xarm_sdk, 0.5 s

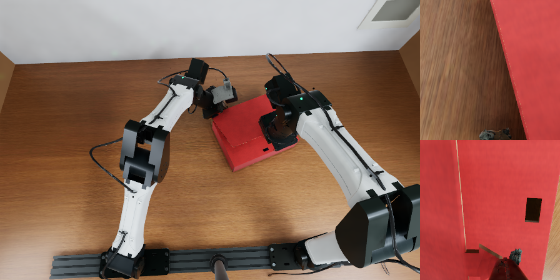R 332 -166 135, 14 3 -99, -93 -35 -14, 0. L 486 -45 38, 5 -66 -75, -99 -11 4, 0. Camera 68 20 797, 37 -1 -93, -4 -100 -1
right.set_servo_cartesian([332.1, -166.3, 134.6, -171.7, -1.1, -69.3])
right.set_gripper_position(0)
left.set_servo_cartesian([485.8, -45.2, 38.2, 177.3, -41.5, -81.7])
left.set_gripper_position(0)

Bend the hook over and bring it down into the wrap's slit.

right.set_servo_cartesian([313.5, -172.6, 119.2, -176.3, -0.2, -69.3])
left.set_servo_cartesian([484.9, -47.0, 39.3, 177.3, -41.5, -81.9])
